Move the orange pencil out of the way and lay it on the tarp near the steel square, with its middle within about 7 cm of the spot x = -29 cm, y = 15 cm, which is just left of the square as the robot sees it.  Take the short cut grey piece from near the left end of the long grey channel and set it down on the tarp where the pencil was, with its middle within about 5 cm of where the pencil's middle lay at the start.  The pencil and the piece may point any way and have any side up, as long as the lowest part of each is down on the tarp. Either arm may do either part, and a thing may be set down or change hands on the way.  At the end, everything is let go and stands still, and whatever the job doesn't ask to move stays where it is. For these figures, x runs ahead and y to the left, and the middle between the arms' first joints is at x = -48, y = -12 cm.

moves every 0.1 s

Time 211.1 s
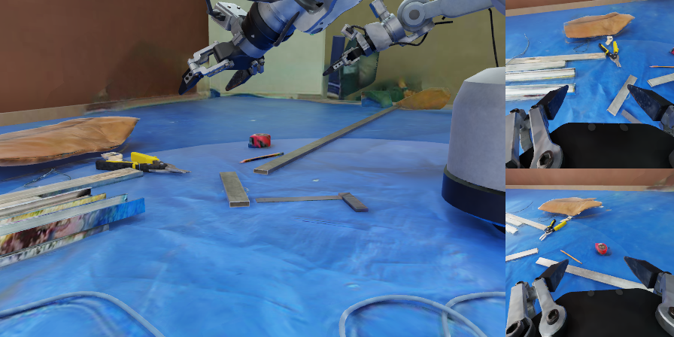C513 R548511587418556513516500599102e690445544 L478514443441558556568499573101e606454369

R490508494500493497481
R480515488500487495481
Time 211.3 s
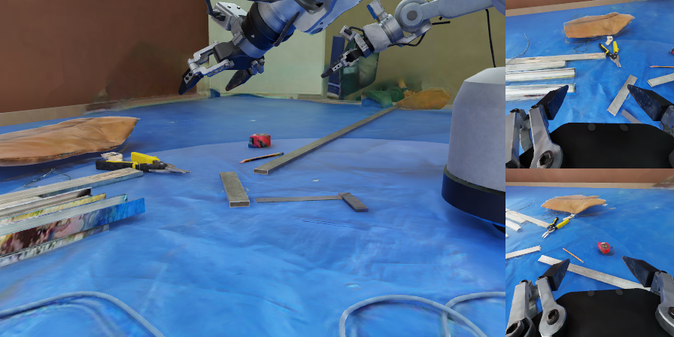C513 R547513585419557510512500599098e690445545 L478514443441558556568499573101e606454369

R474518488500484494485
R473520486500484494500
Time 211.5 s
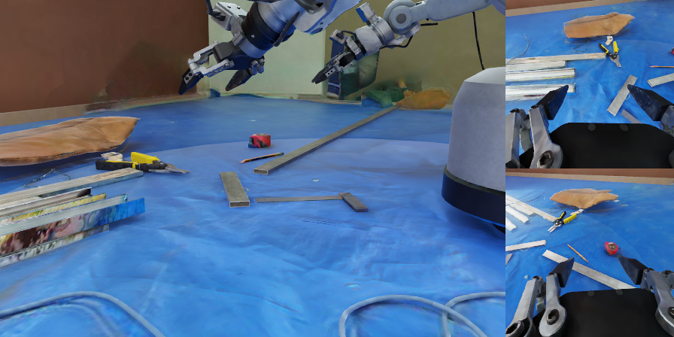C513 R542516582420561501501500600084e684446552 L478514443441558556568499573101e606454369

R473520487501484494500
R473520487501483493500
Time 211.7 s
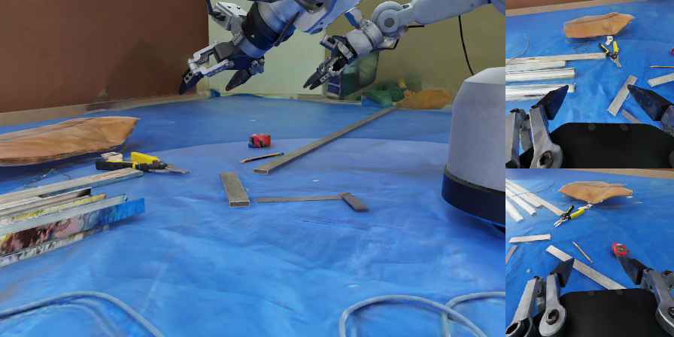C513 R535521578425565489486500599083e675447560 L478514443441558556568499573101e606454369

R474520488502483493500
R473519489502484494500
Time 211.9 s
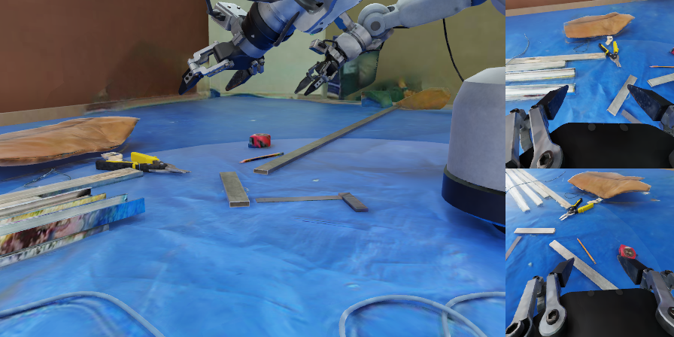C513 R532524576428568483477500597083e669448565 L478514443441558556568499573101e606454369

R473520487502484494500
R472519488502484494500
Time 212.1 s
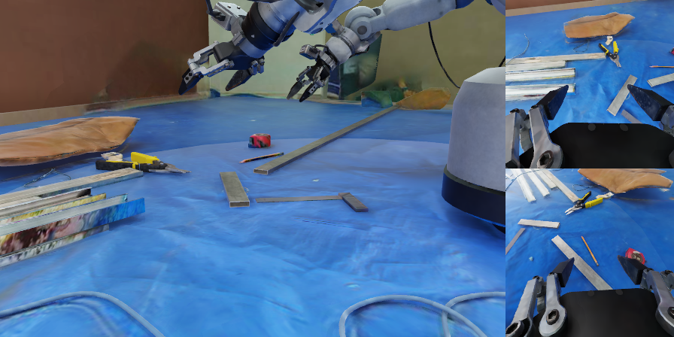C513 R526529573435572474463500593083e658450569 L478514443441558556568499573101e606454369

R471519487503484494500
R472519487503484495500
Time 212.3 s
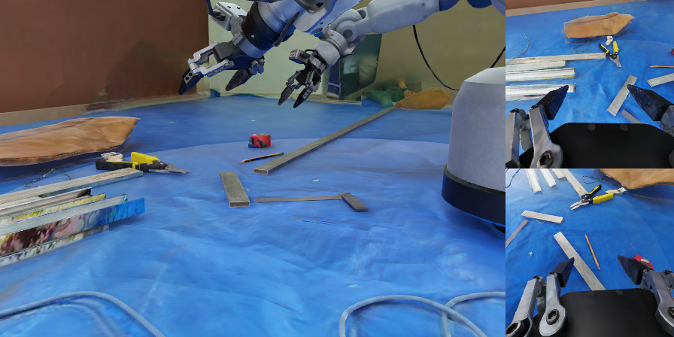C513 R520533570442575469452500588083e648451572 L478514443441558556568499573101e606454369

R472520486503484495500
R474521488504485495500
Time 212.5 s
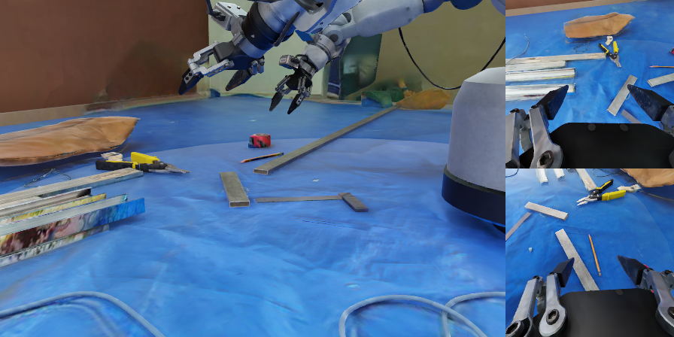C513 R515537567448578464442500582083e639451573 L478514443441558556568499573101e606454369

R483512494502491497500
R487512495502493498500
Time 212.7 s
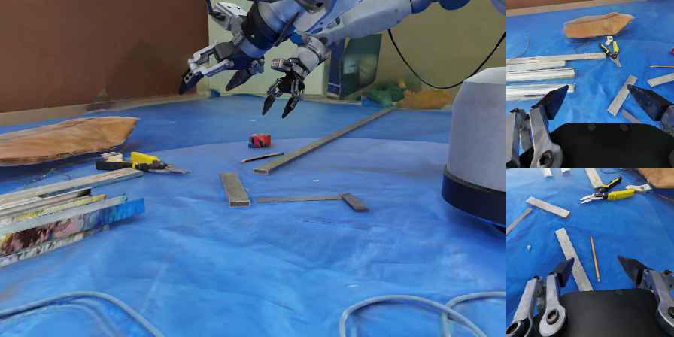C513 R512539565452579462438499578083e631452573 L478514443441558556568499573101e606454369

R488516495502493497500
R486516490501493497500
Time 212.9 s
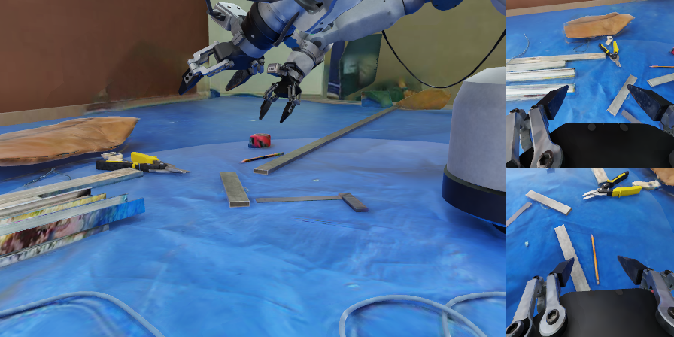C513 R510542563456580460433500575083e626452572 L478514443441558556568499573101e606454369

R491510496501496499500
R495510500
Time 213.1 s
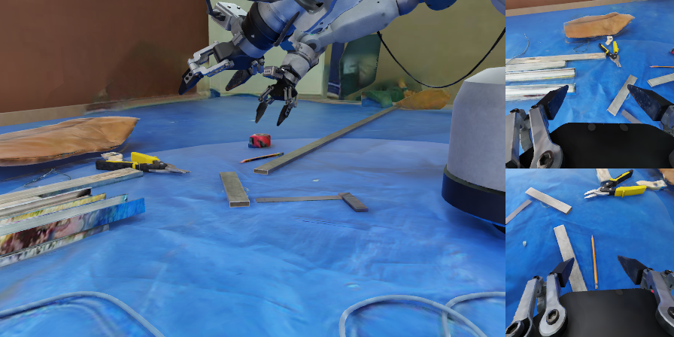C513 R508544563457581460432500573083e622452572 L478514443441558556568499573101e606454369

R497511499501499499500
R496510497
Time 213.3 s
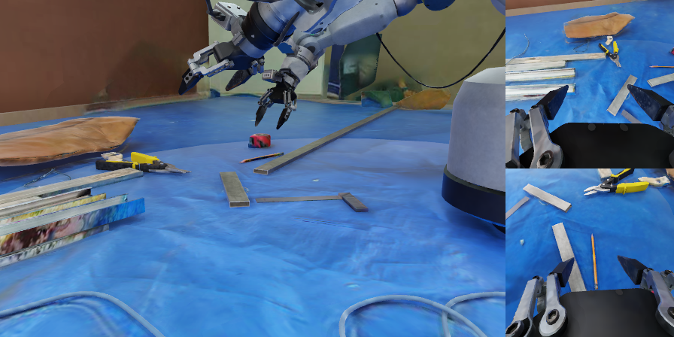C513 R507546563458581460431500573083e621452571 L478514443441558556568499573101e606454369

R496507497500498500500
R497507498
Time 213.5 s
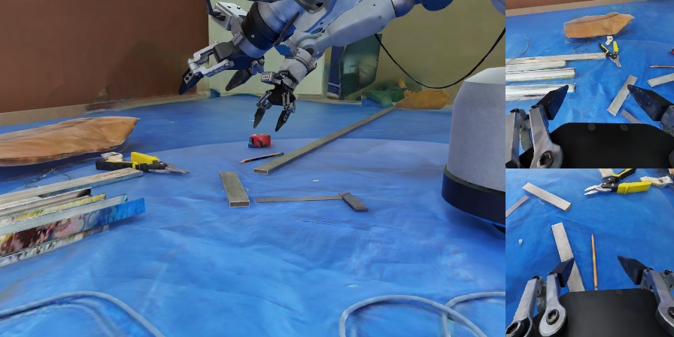C513 R507547562458581460431500572083e620452571 L478514443441558556568499573101e606454369

R498508499
R498508498501499499500
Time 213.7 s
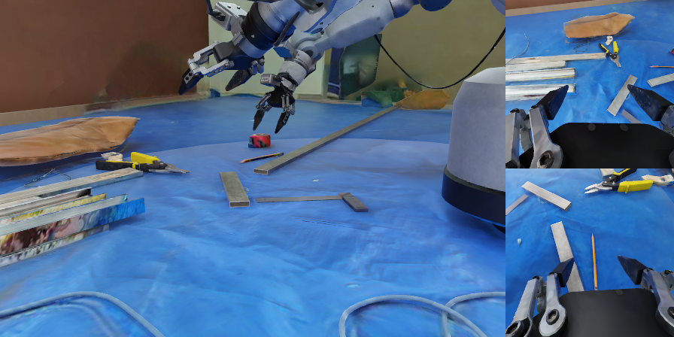C513 R507549562458581459430500572083e619453570 L478514443441558556568499573101e606454369

R498506499
R497502499
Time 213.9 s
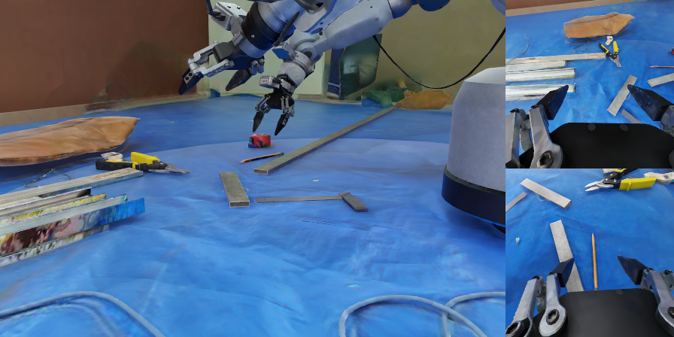C513 R506550562459582460430500571083e617453570 L478514443441558556568499573101e606454369

hold
hold
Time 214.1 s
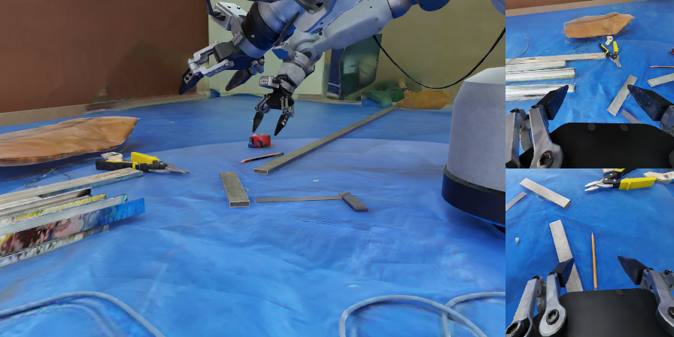C513 R506550562459582460430500571083e617453569 L478514443441558556568499573101e606454369

hold
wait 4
R502513501497500503480
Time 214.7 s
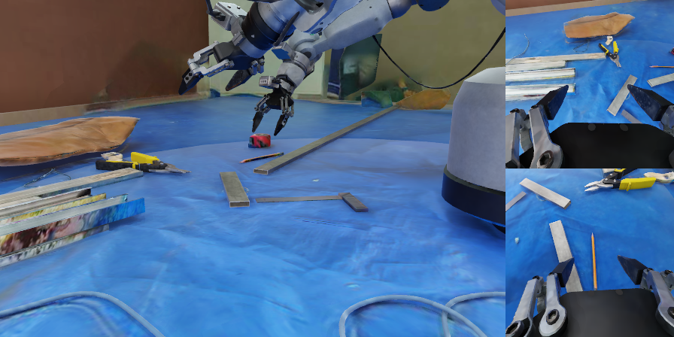C513 R505550561458581459429499571081e616453569 L478514443441558556568499573101e606454369

R504524502495500505480
R508523505496501502485
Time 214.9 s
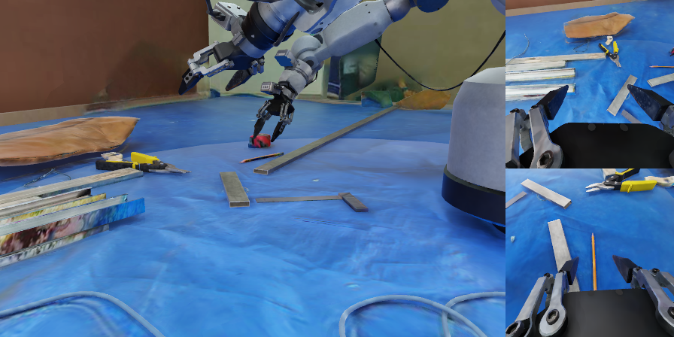C513 R506555562456578456429499570065e615454567 L478514443441558556568499573101e606454369

R506519503
R499516500498501501500
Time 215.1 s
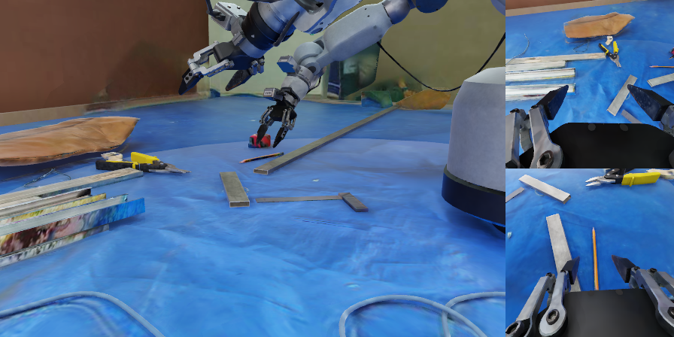C513 R507558562456578456429500571063e614454567 L478514443441558556568499573101e606454369

R498516498
R500514501
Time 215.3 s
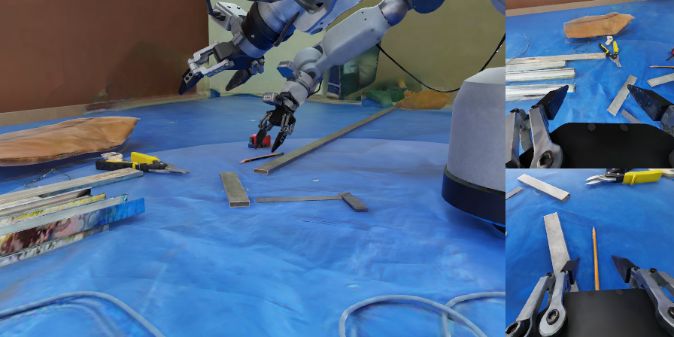C513 R506561561455577455429500571063e611455565 L478514443441558556568499573101e606454369

R501509502500501500500
R499507500
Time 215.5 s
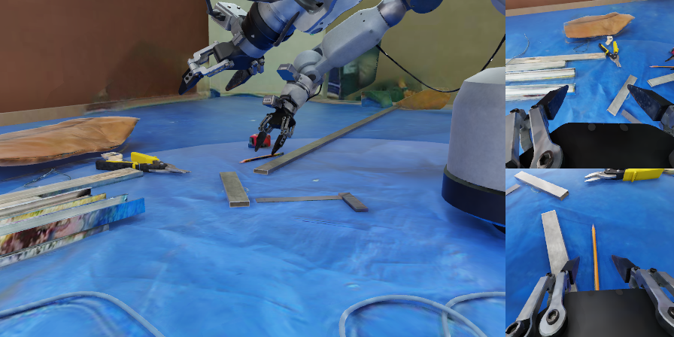C513 R506563561454577455430500571063e609455564 L478514443441558556568499573101e606454369

R499507499
R499507498
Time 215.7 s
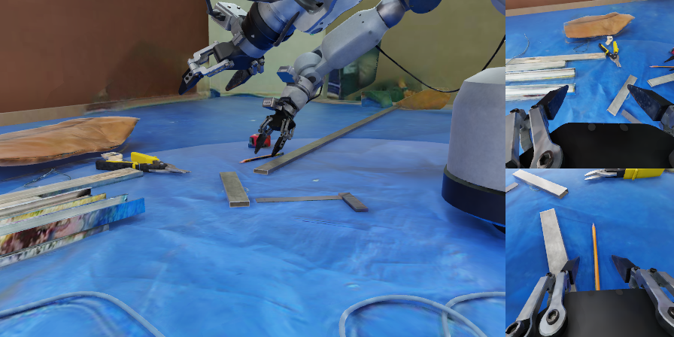C513 R506564561454577455430500571063e608455563 L478514443441558556568499573101e606454369

R499507499
R499508499
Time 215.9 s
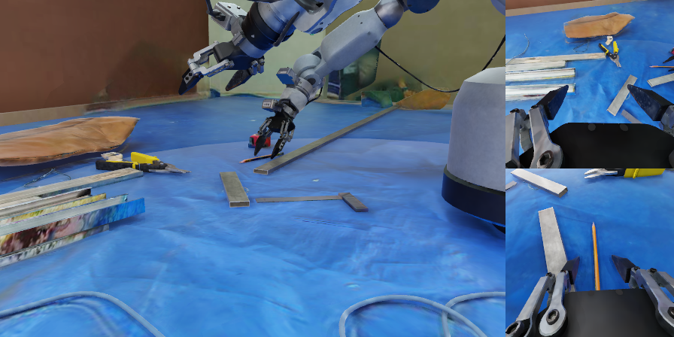C513 R506566561454577455430500571063e606455562 L478514443441558556568499573101e606454369

R499506499
R500503500
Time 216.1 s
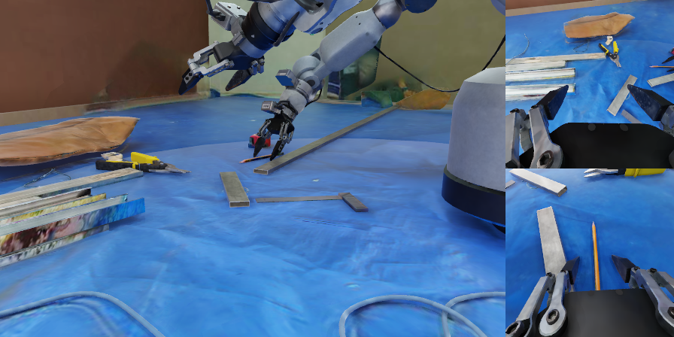C513 R505566560454576455430500571063e605455561 L478514443441558556568499573101e606454369

R501501501
R501501501
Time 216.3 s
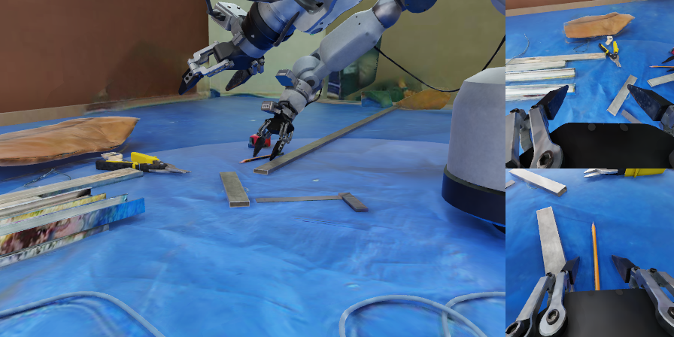C513 R505566560454576455430500571063e605455561 L478514443441558556568499573101e606454369

R501501501
R502501501
R502501500
R502501500
R502501500
R502501501
R502501501
R501501501
R501501501
R502501501
R502501501
R501501500
R501501500500500500460
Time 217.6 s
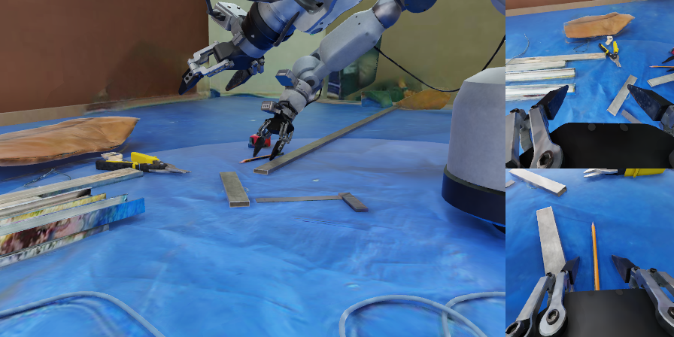C513 R505566560454576455430500571058e605455561 L478514443441558556568499573101e606454369

R501501501500500500460
R502502501500500500460
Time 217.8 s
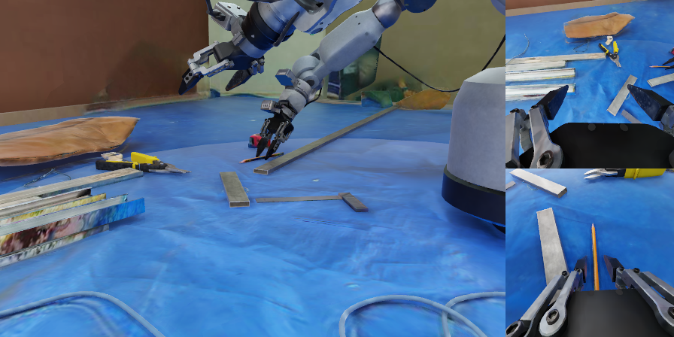C513 R505566560454576455430499571034e605455561 L478514443441558556568499573101e606454369

R503503501500500499467
R503503501500500499478
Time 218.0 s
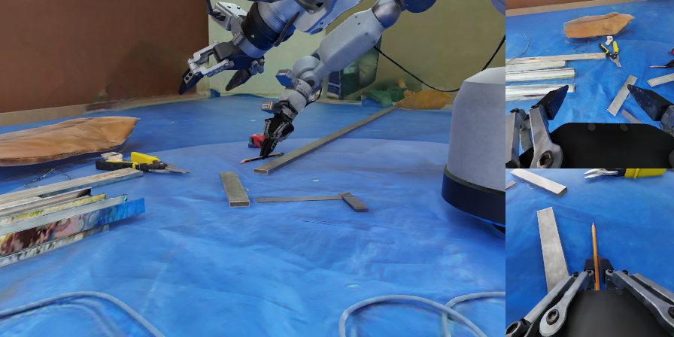C513 R505566560454576455429499571009e604455561 L478514443441558556568499573101e606454369

R502502501500500499491
R502502501500501500494
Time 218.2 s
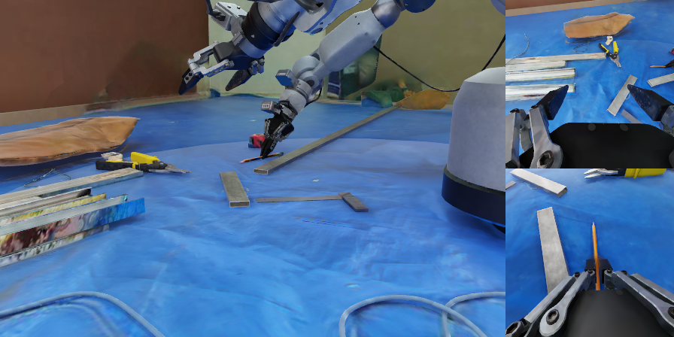C513 R505566560454576455429499571007e604455561 L478514443441558556568499573101e606454369

R502502501500501500494
R502502501500500499494
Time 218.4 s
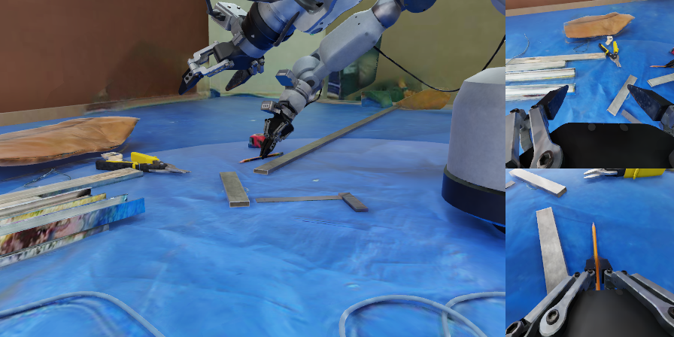C513 R505566560453576455430499571007e604455561 L478514443441558556568499573101e606454369

R503502501
R503502501
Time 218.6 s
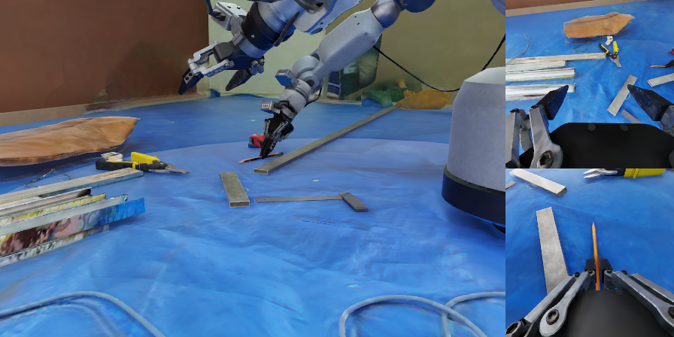C513 R505566560454576455430500571007e604455561 L478514443441558556568499573101e606454369

R503502500
R503502500
R503502500
R503502500
R503502500
R503502501
R502502501
R502502501
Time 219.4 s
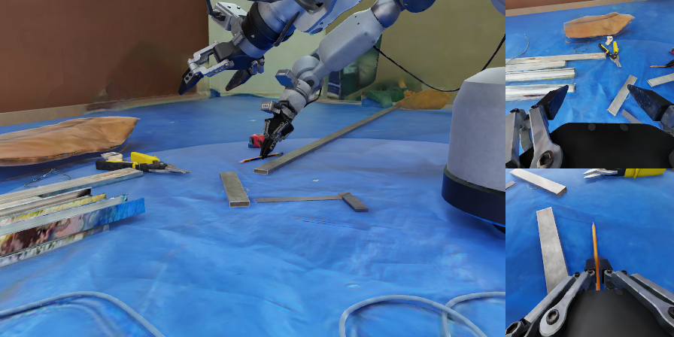C513 R505566560454576455430500571007e604455561 L478514443441558556568499573101e606454369

R502502501
R502501501
R502501501
R502489500
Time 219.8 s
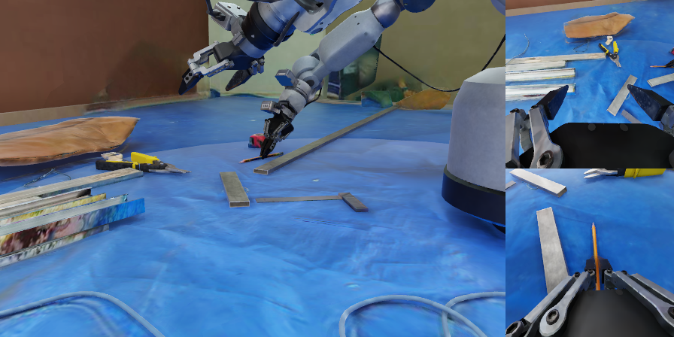C513 R505566560454576455430500571007e604455561 L478514443441558556568499573101e606454369

R502476500
R499465493
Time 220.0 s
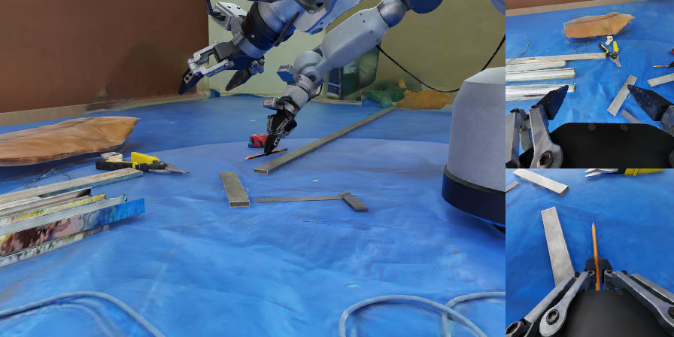C513 R508564561456578455430501571007e609455564 L478514443441558556568499573101e606454369

R495459485499500502494
R499466474498500502494
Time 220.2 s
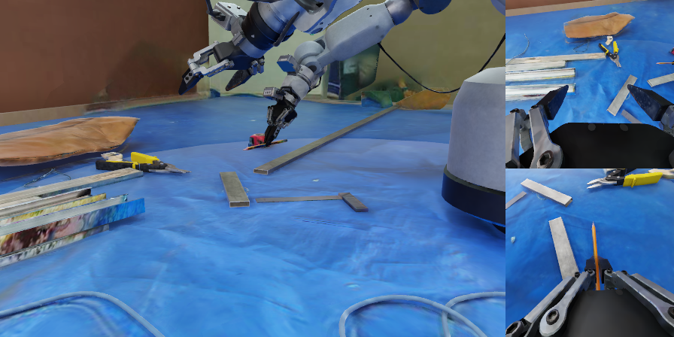C513 R508556558455578455431501572007e617455566 L478514443441558556568499573101e606454369

R502473468497501501494
R504484462497501500494
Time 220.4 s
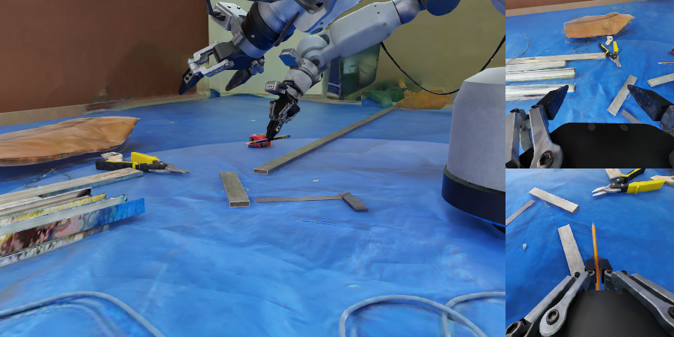C513 R509553554456577455431503573007e621456566 L478514443441558556568499573101e606454369

R504489462498501500494
R505492462497501500494
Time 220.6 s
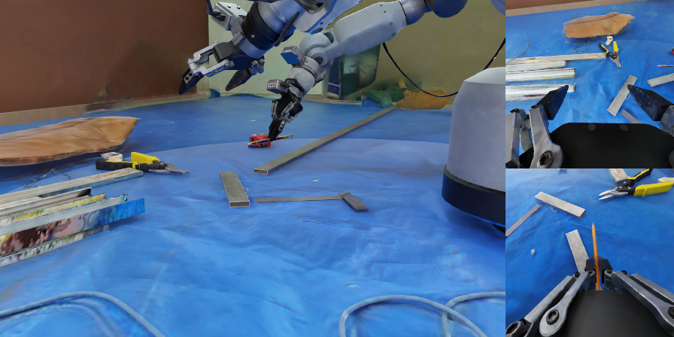C513 R510551544456577454432505573007e626458565 L478514443441558556568499573101e606454369

R506494462497501500494
R506495463497501500494
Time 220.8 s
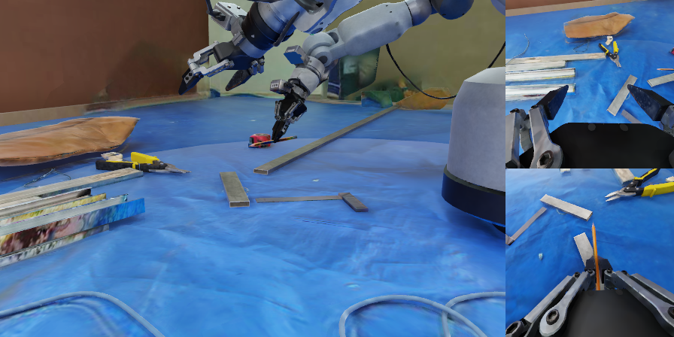C513 R513551538456577454433507574007e628459563 L478514443441558556568499573101e606454369

R505494461497501500494
R504494460497501499494
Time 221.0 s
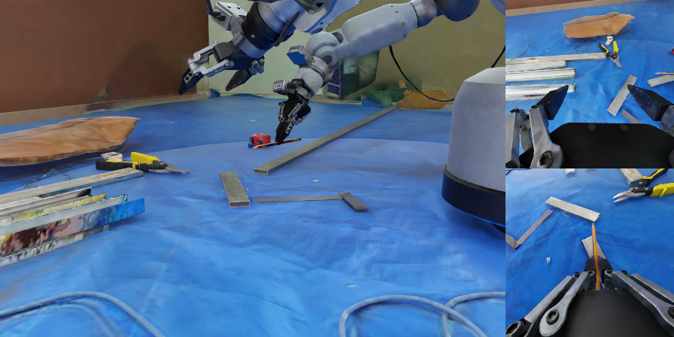C513 R514551531457577453434508574007e631461561 L478514443441558556568499573101e606454369

R505494460497501499494
R505494460497501500494
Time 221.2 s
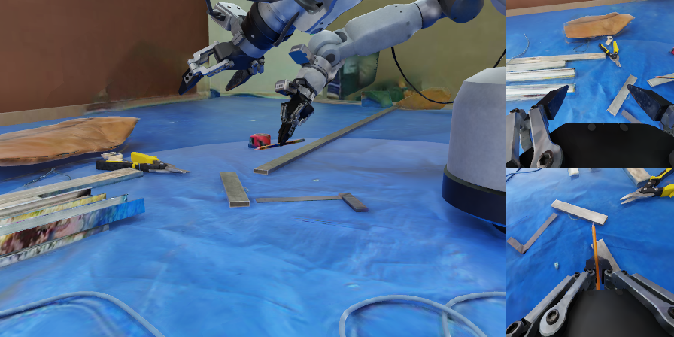C513 R515551526457577452434510575007e632462559 L478514443441558556568499573101e606454369

R506496460497501500494
R506496459497501499494
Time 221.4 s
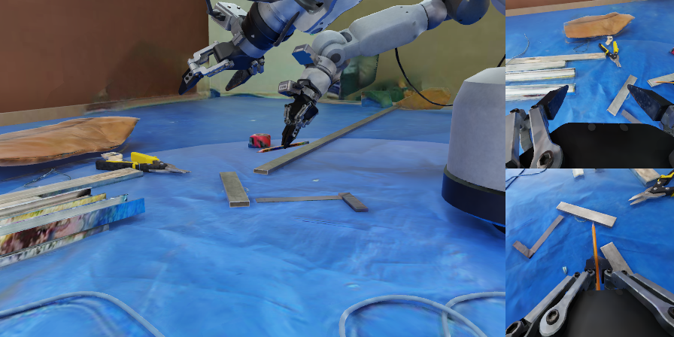C513 R517551517458577452435512575007e635463556 L478514443441558556568499573101e606454369

R507495459497502499494
R506494460497502500494
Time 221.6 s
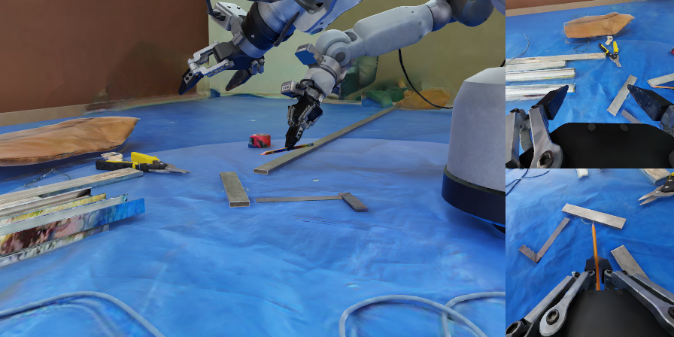C513 R519551509458577451437514576007e636465553 L478514443441558556568499573101e606454369

R507495460496501499494
R506496460497501499494
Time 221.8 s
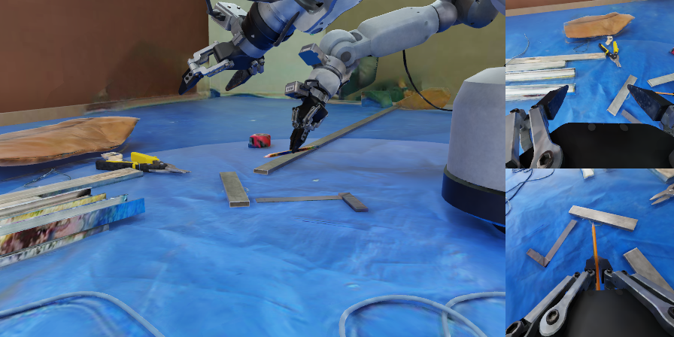C513 R521551502458576450438516577007e638466550 L478514443441558556568499573101e606454369

R506495461497501499494
R507495460497501499494
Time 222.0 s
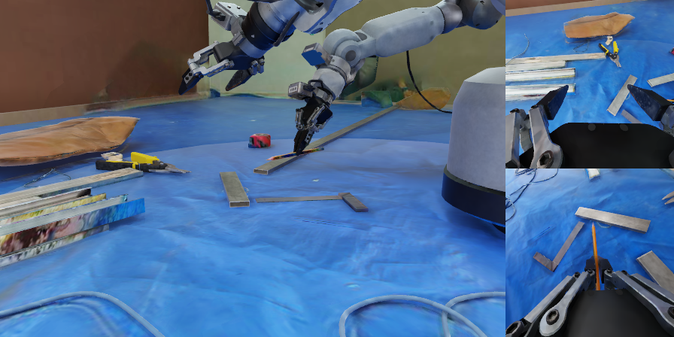C513 R523551495459576449439518577007e639468546 L478514443441558556568499573101e606454369

R507496462497501500494
R507496461497501500494
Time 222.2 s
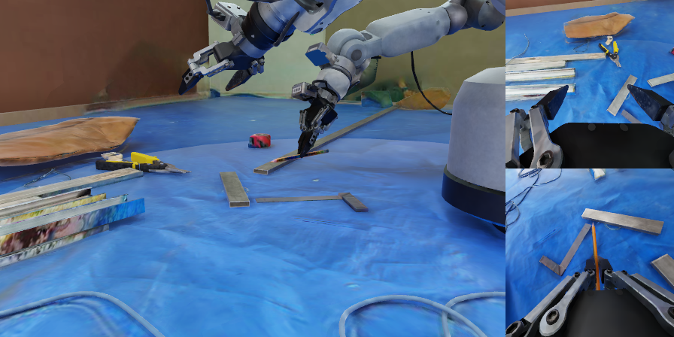C513 R525551487459575449440520577007e641469543 L478514443441558556568499573101e606454369

R508496461497502499494
R506495461497502499494
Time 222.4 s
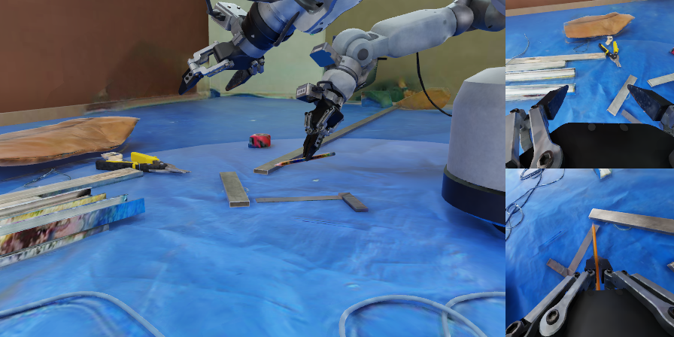C513 R526551480459575448441522578007e642470539 L478514443441558556568499573101e606454369

R506495461497501499494
R507496461497501499494e502503487
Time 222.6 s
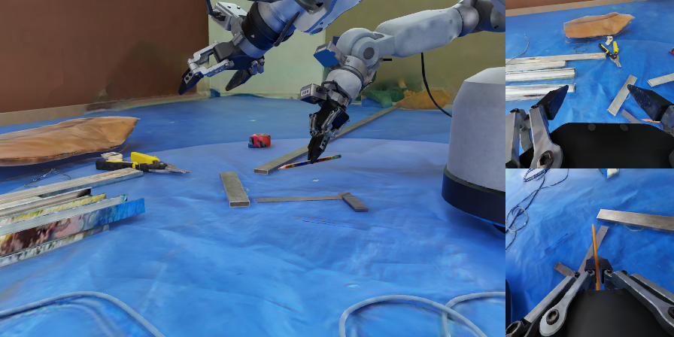C513 R528551475460575448442523578007e643471536 L478514443441558556568499573101e606454369

R507496461497502499494e502503488
R508496461497501499494
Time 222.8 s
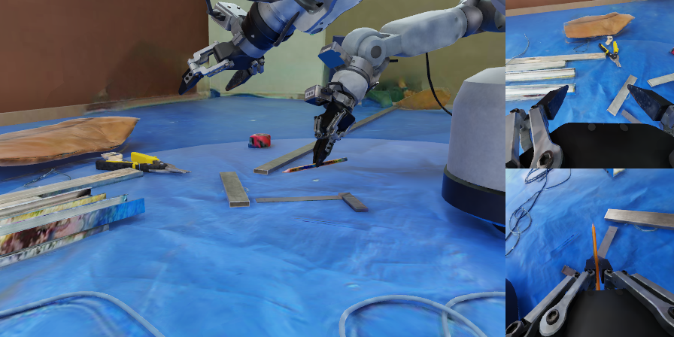C513 R529551468460575447443525579007e643471534 L478514443441558556568499573101e606454369

R507495460496501499494
R507496462496501499494
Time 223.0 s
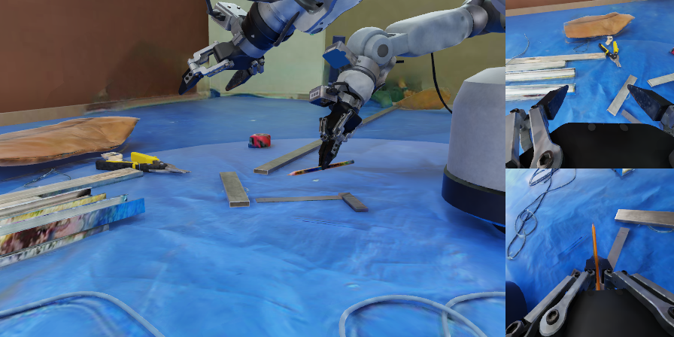C513 R531550458460574445444527578007e644472529 L478514443441558556568499573101e606454369

R507497462497502499494
R508498463497502499494
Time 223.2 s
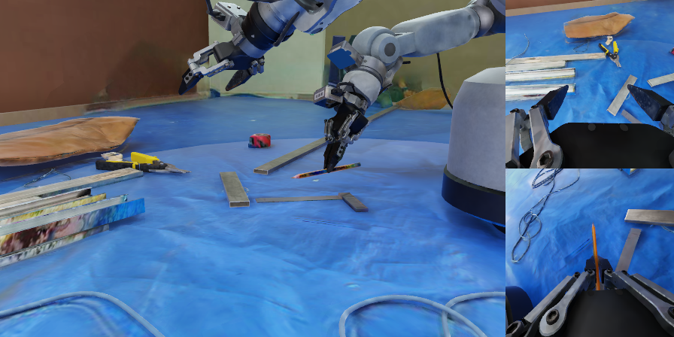C513 R533550451460573445445529578007e645472525 L478514443441558556568499573101e606454369

R509498461497502498494e498501490
R508500463497502498494e495501494
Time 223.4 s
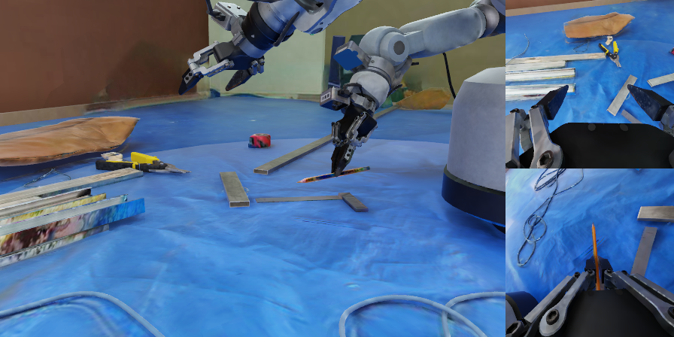C513 R535550445460573444447531579007e645473522 L478514443441558556568499573101e606454369

R508500463
R506506465497501500494
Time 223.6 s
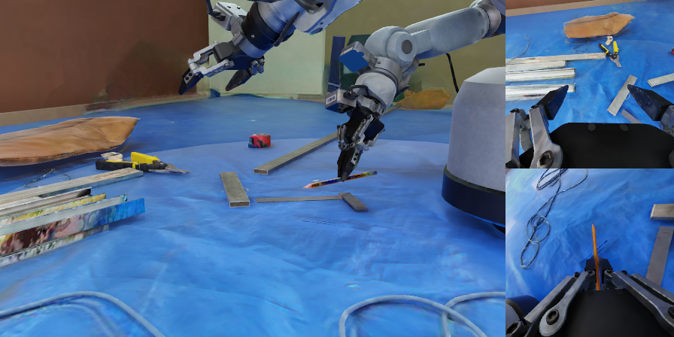C513 R536551439460573444448532579007e644473521 L478514443441558556568499573101e606454369

R507511467497501499494
R505511482e491501499
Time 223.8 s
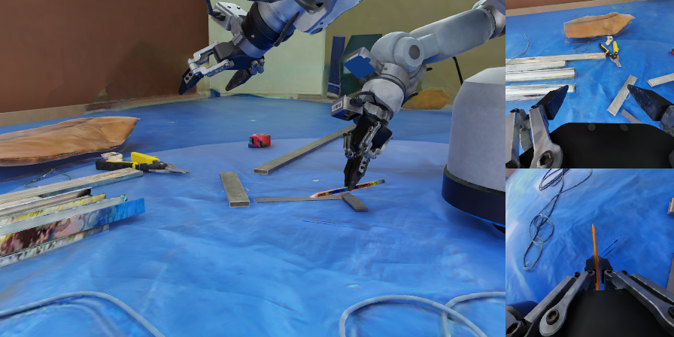C513 R538553432461572442448534578007e644473516 L478514443441558556568499573101e606454369

R501512490e488501507
R498515496
